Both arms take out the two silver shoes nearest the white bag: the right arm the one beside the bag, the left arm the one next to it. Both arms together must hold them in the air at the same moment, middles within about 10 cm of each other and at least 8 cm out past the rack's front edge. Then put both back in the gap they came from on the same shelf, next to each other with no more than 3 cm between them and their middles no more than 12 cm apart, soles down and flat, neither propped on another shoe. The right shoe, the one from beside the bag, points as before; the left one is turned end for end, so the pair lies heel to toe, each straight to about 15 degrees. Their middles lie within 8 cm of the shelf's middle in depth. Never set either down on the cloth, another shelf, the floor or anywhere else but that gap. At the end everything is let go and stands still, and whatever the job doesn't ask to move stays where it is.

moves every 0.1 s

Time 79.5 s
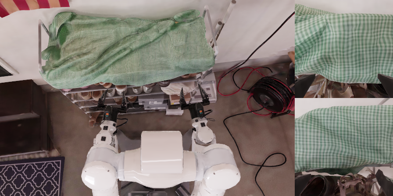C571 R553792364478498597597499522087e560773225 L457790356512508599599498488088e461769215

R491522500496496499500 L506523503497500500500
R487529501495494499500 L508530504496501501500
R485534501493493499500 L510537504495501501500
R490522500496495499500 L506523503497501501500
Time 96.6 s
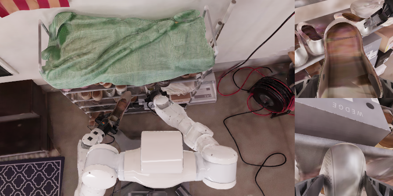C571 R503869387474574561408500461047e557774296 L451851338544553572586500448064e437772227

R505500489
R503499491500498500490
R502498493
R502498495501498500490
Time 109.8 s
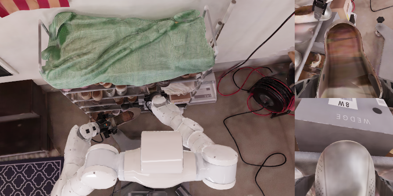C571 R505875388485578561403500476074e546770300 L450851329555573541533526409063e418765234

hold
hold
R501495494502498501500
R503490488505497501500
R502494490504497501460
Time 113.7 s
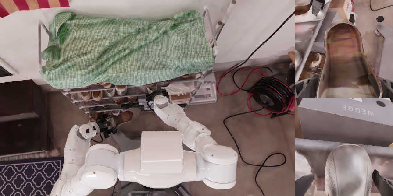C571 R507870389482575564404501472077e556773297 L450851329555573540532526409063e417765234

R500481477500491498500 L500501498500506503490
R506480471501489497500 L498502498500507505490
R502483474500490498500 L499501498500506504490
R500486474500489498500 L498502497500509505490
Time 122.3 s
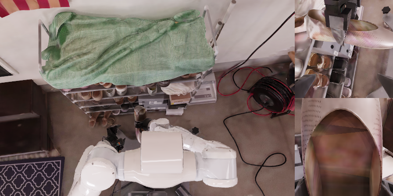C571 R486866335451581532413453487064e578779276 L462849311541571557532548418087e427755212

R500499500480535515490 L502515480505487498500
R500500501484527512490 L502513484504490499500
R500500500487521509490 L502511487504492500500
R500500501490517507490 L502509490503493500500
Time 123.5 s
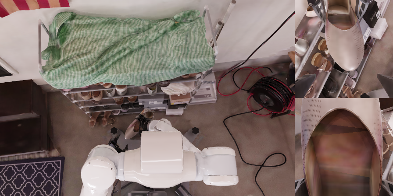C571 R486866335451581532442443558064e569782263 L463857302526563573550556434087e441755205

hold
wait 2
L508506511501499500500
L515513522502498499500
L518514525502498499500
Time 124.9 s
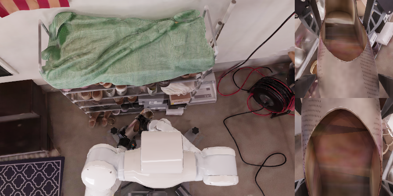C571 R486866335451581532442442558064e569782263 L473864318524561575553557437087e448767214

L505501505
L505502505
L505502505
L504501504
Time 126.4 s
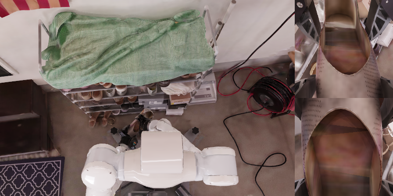C571 R486866335451581531442442558066e569782263 L475864320524561576553557437070e449769216

R500500500500500500523
R500501500500500500519
hold
hold
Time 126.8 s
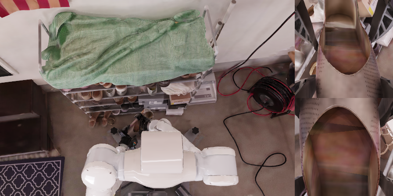C571 R486866335451581532442442558086e569782262 L475864320524561575553557437070e449769216

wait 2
R506487494
R511474488
R510476490
R515479493
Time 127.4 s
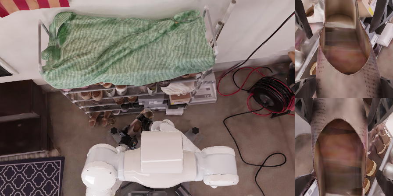C571 R490858331451581531442442558086e575781258 L475864320524561576553557437070e449769216

R524479493 L500500500500499499490
R518487495
R519494502500502501500 L498502502499497495490
R528498505500503502500 L496503503498494491490
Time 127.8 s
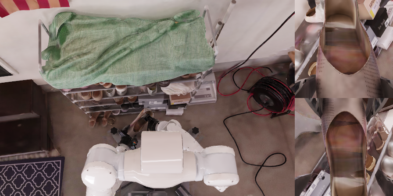C571 R498853331450580532444442559086e582779255 L475864321525560576558553438070e450769216

R536499510501505503500 L495504506497492488490
R534499511500505504500 L495505507496491486490
R523500507500503502500 L495503505498494491490
R522500509500504502500 L495503506498495491490
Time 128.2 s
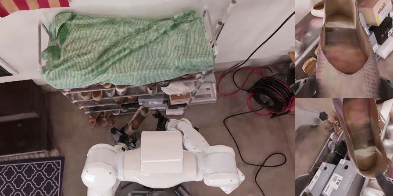C571 R510852335449578536451439562086e589776253 L474865323528558576572540443070e451771218

R527500511500506504500 L496505507497493486490
R525501511501505502500 L495503507498494491490
R523502510500504502500 L496504506497495492490
R527500514500505504500 L496504508497494488490
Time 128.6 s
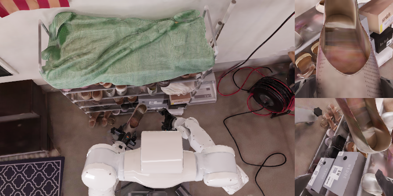C571 R519852341447575540459436565086e592775253 L473867326531556577582525449070e452773221

R530501516500506503500 L494504509497494490490
R528501516500506503500 L495505507497495491490
R529501519500506504500 L497504509498495491490
R532501522501506504500 L495504509497495492490
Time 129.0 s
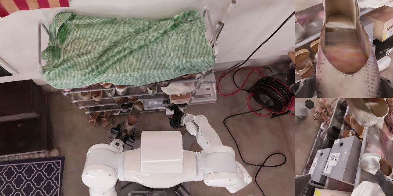C571 R531852349446572545469434568086e595773254 L471868329533554577588512454070e453775225

R523501515501504502500 L497503506498496494490
R513501507500502501500 L496504511498496494490
R507500505500502501500 L496506517497496492490
R505500503 L497505529499495495490
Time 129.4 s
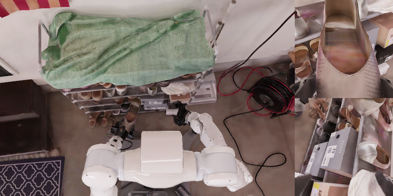C571 R536852352447571547473433569086e596773255 L470870335533554578591502459070e454778230

R502500501 L501505534500495498490
L503502521
L505502521499496500490
L508505527498494500490
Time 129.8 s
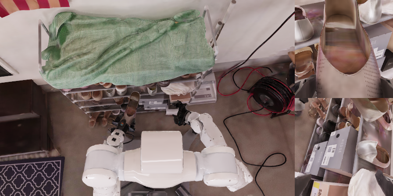C571 R536852352447571547473433569086e596773255 L471871346528554579594501465070e456781237

L512500537500493499490
L507502524500495500490
L508503523500496500490
L508505528499494500490
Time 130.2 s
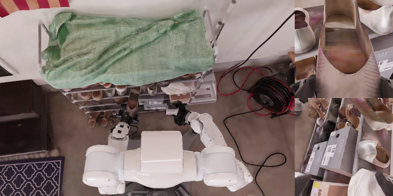C571 R536852352447570547473433569086e596773255 L473872358522554581596502473070e461783246

L512502535499493499490
L508502522499496499490
L508503521499496500490
L508506527498494501490
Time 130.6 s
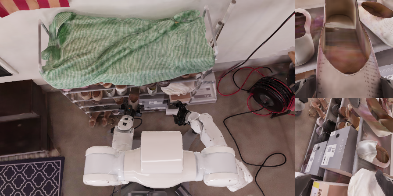C571 R536852353447571547473433569086e596773255 L476873369515556582598501481070e465784257

L512503534498494499490
L510505531498494499490
L508506526497495500490
L508505522497496500490
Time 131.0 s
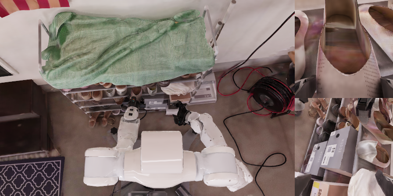C571 R536852352447571547473433569086e596773255 L480875381509558581599501489070e469783271

L504503513499497500490
L503504510499497499490
L502506510498497499490
L503503512498498500490
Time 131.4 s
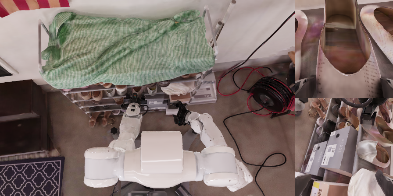C571 R536852352447571547473433569086e596773255 L480876387505559580600501493070e470781280

L503504508498498500490
L502503505
L501503505
L501504505499498499490
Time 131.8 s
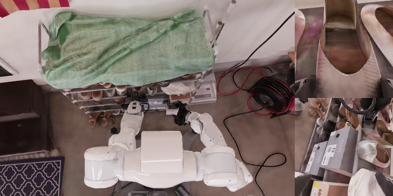C571 R536852352447571547473433569086e596773255 L481877389504560580600500494070e470778286

L500504505
L500504505498498500490
L500504503
L500502500
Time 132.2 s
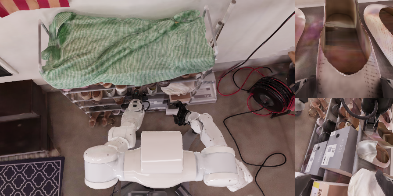C571 R536852352447571547473433569086e596773255 L481878391503561579600500496070e470775294

L500502498
L500502498
L500502498
L500502498
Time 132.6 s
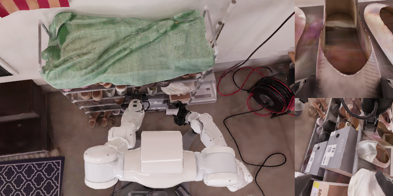C571 R536852352447571547473433569086e596773255 L481878391502562579600500497070e470775294

L500501499
hold
hold
hold
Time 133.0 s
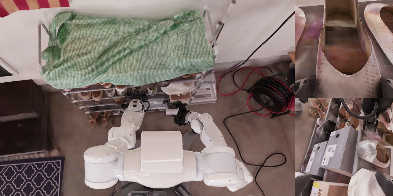C571 R536852352447571547473433569086e596773255 L481878391503562579600500497070e470775294

L500501499500500500516
L500501499500500500516
L500500500500500500513
L499498502
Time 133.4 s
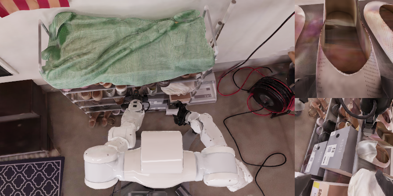C571 R536852352447571547473433569086e596773255 L481879391503562578600500497084e470775293

hold
hold
hold
L500495489500504501500
L501490479500508501500
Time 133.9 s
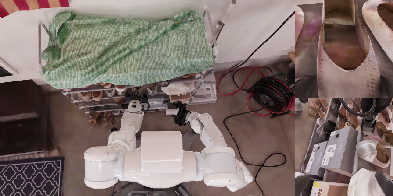C571 R536852352447571547473433569086e596773255 L482879387506563577600500493084e470778286

L500483471502509501500e497521433
L499478474503507502500
L499481474502506502500
L498481473503504500500
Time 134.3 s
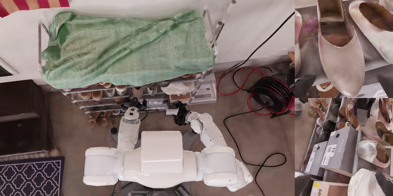C571 R536852352447571547473433569086e596773255 L482872375512561578598502483084e469783263

L495481471503501500500
L496485475502500500500
L495484479505500499500
L493484480506499498500
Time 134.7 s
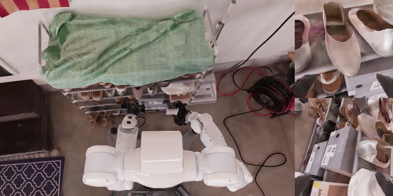C571 R536852352447571547473433569086e596773255 L480866365513557581599502483084e469783248

L493489480504499498500
L494489486504500499500
L495491488504500499500
L497495494
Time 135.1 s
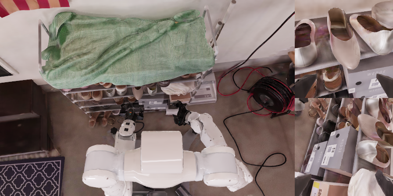C571 R536852352447571547473433569086e596773255 L478862359514552584599501483084e468781240

L497496495
L497494495502500499500
L497495493
L497496494502499500500
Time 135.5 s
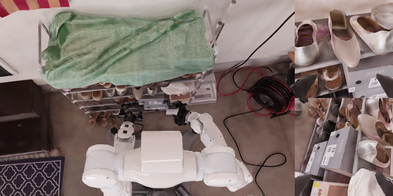C571 R536852352447571547473433569086e596773255 L477861356514551585599500484084e468781238

L497495495
L497496494502499499500
L498496496
L499499498
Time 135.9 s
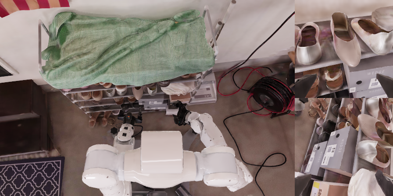C571 R536852352447571547473433569086e596773255 L476860354513549586599500485084e468780235

L499498500
L499498501
hold
hold
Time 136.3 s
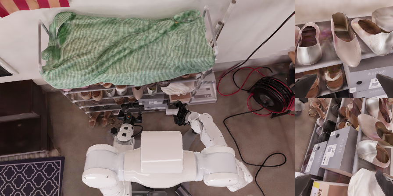C571 R536852352447571547473433569086e596773255 L476860354513548586599500485084e468780235

hold
hold
hold
hold
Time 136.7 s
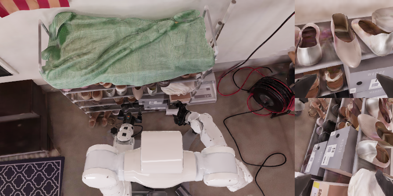C571 R536852352447571547473433569086e596773255 L476859355513548587599500485084e467780235

hold
hold
hold
hold
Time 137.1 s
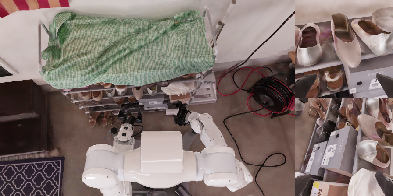C571 R536852352447571547473433569086e596773255 L476859355513548587599500485084e467780235

done
